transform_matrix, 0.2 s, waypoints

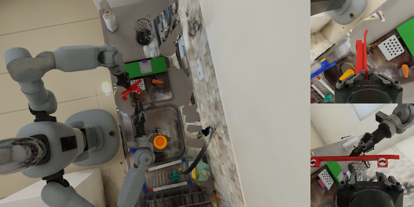R 477 135 291, 9 97 -22, 50 14 85, 48. L 434 244 223, 12 -41 -90, 59 76 -26, 7. Camera 537 16 1456, 3 9 -100, 98 -19 1
right matrix: -0.861 0.499 0.094 0.477 0.189 0.143 0.972 0.135 0.472 0.855 -0.217 0.291; gripper: 0.048
left matrix: -0.796 0.592 0.124 0.434 0.502 0.762 -0.410 0.244 -0.337 -0.264 -0.904 0.223; gripper: 0.007

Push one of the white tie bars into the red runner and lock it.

right matrix: -0.881 0.467 0.078 0.480 0.209 0.235 0.949 0.103 0.425 0.852 -0.305 0.277; gripper: 0.042
left matrix: -0.714 0.658 0.239 0.456 0.531 0.731 -0.429 0.228 -0.457 -0.180 -0.871 0.235; gripper: 0.000
